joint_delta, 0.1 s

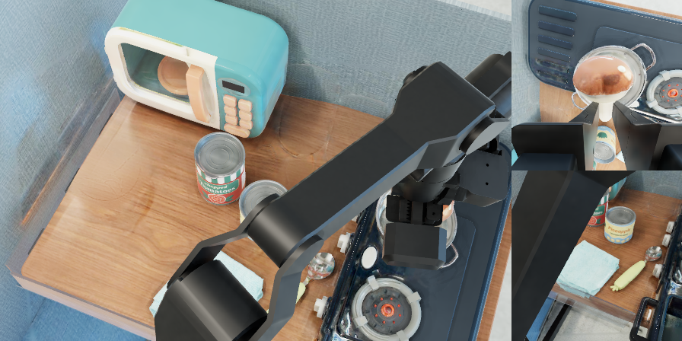R joints -27 127 121 -76 -5 49, 418 -200 128, 17 0 -99, -96 -24 -16, 11. Camera 22 -169 850, 45 18 -88, 37 -93 0

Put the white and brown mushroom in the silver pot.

R496509514496503504489
